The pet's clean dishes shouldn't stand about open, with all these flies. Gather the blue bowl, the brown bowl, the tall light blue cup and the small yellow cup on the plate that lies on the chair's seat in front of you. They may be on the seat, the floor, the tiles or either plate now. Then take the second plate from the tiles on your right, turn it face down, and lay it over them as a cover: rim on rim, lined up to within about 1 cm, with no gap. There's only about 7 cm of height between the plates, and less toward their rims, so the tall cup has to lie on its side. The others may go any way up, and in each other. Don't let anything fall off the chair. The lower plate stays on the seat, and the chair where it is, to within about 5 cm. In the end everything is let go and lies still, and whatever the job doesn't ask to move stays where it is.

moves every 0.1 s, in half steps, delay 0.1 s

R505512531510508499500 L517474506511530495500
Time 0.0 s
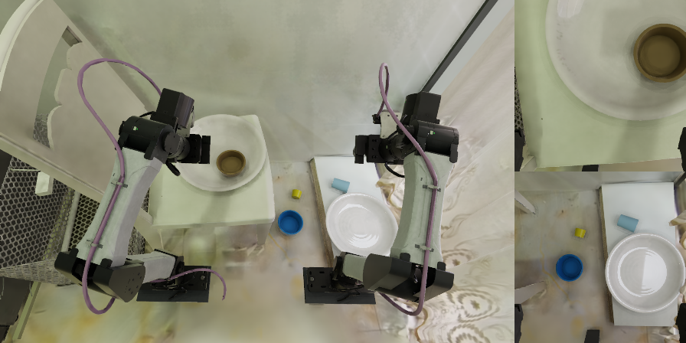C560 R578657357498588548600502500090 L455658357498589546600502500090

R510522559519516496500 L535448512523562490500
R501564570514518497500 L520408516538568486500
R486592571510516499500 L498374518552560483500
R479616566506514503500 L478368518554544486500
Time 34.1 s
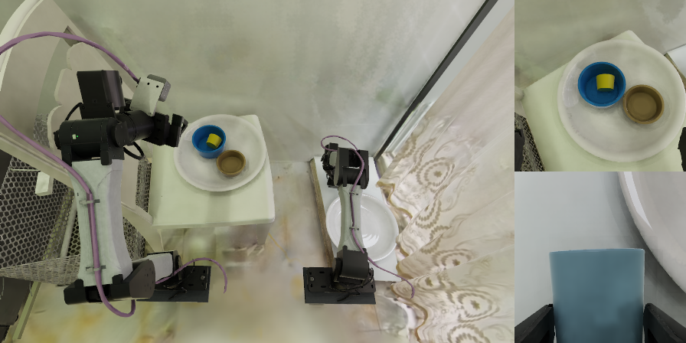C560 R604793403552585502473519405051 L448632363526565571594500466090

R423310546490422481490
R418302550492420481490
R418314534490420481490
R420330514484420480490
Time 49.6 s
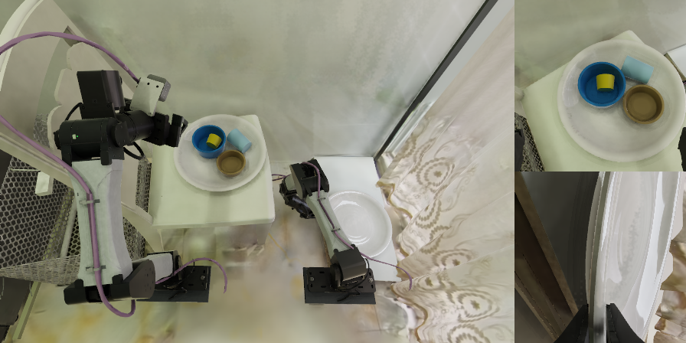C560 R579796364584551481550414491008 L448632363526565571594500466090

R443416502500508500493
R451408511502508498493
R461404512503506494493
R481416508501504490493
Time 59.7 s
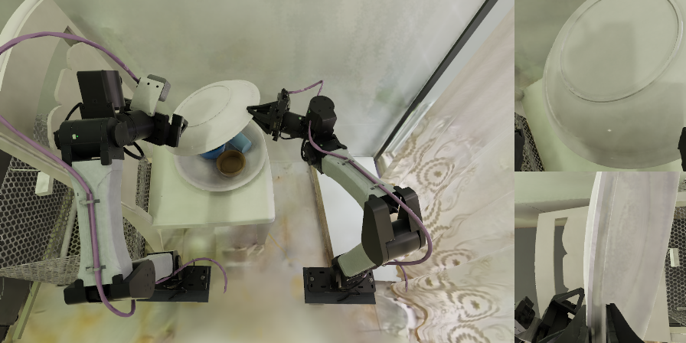C560 R495642381406496533494600497008 L448632363526565571594500466090

R502484502510502503493
R502494502
hold
R500502504
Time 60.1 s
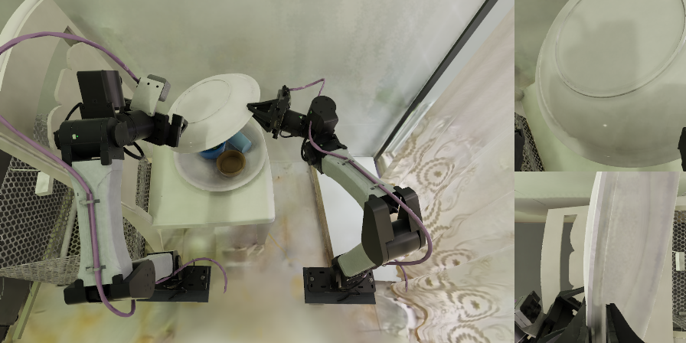C560 R495640380406492533492600502008 L448632363526565571594500466090

R500504504
R502504504
R502504504
R500504504
R500530502498502500505
R500554500
R500584498
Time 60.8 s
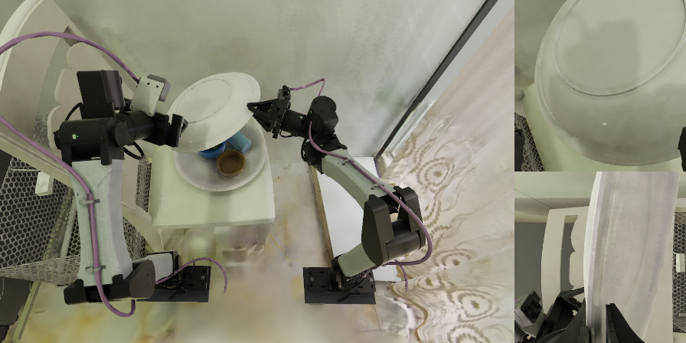C560 R495640381406491533492600503008 L448632363526565571594500466090

R498606498
R496614500
R496614502
R498600502
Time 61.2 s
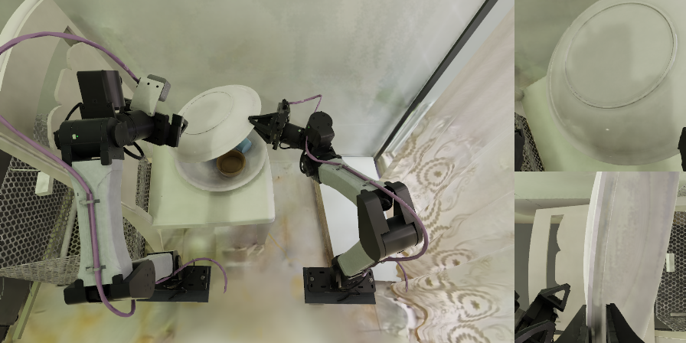C560 R495653379406492534493600502008 L448632363526565571594500466090

R498582500
R496564500
R496556498
R498544498
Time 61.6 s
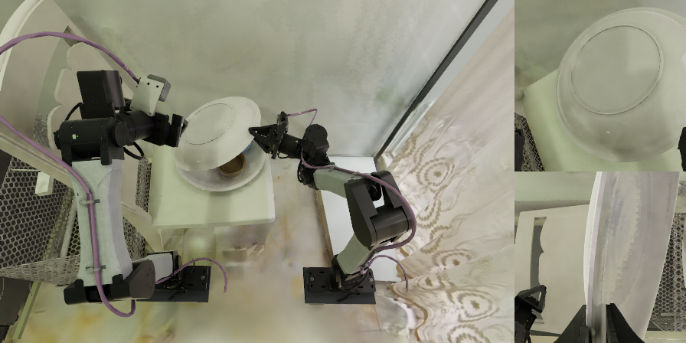C560 R496664380406492535493600502008 L448632363526565571594500466090

R498536498
R496530498
R496530498
R496534498494498497500
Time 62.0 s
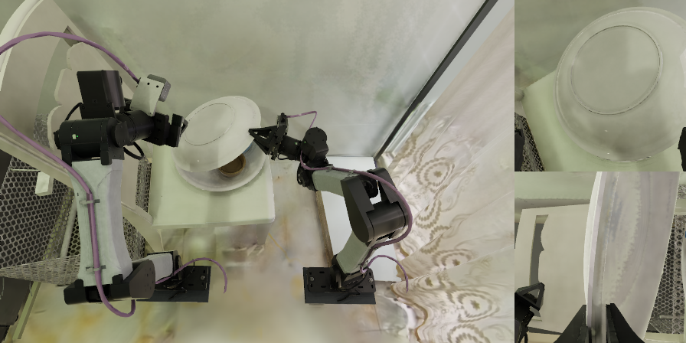C560 R496664380407490534491600505008 L448632363526565571594500466090

R496536500492498497500
R496534498490498497500
R498524498492498497500
R498510496
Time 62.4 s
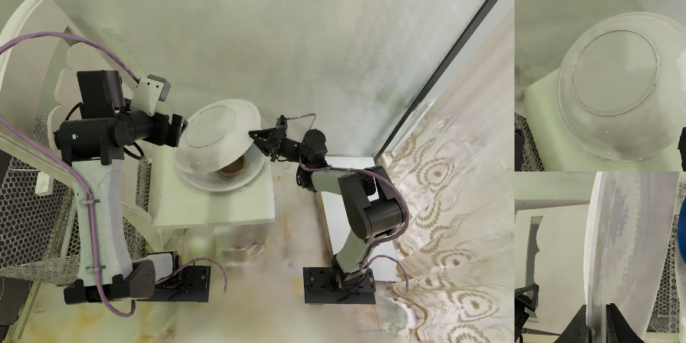C560 R496668380407492535492600503008 L448632363526565571594500466090

hold
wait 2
R498520498496500496508
R498538496495500489500
R505556490494502485500
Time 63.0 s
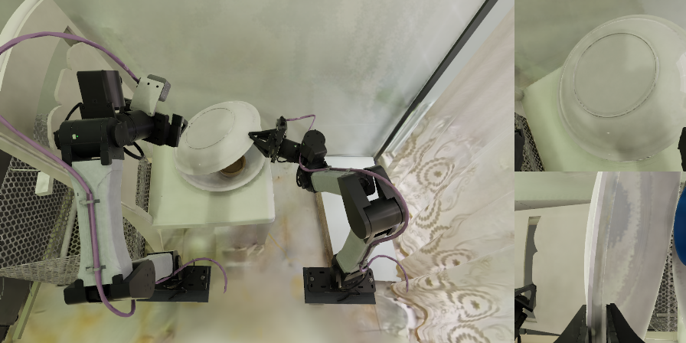C560 R495669380406492534493600503008 L448632363526565571594500466090

R511574487490504483500
R518586484484506478500
R520594484480508476500
R522602484477508473500
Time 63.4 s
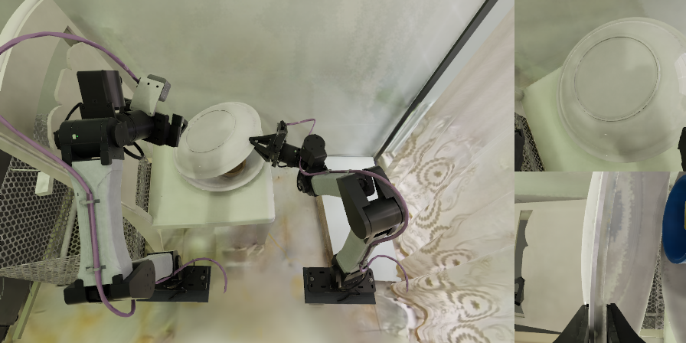C560 R496673377406495535497600507009 L448632363526565571594500466090

R524608486473508473508
R524614486471510473500
R524622486469510473500
R523618488469508473508
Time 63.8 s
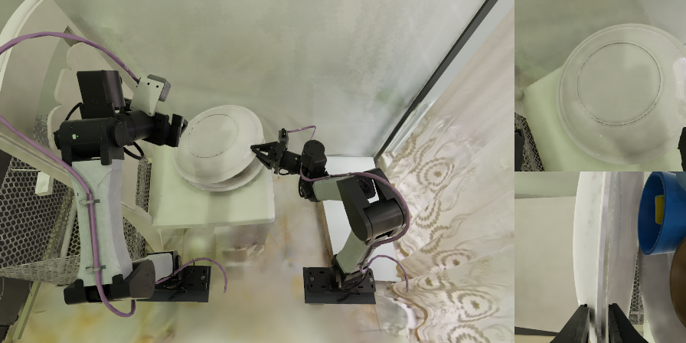C560 R498680374407501536503600506011 L448632363526565571594500466090

R523614494469508473500
R519602496470508475500
R518592498472506479500
R518586498472506481508
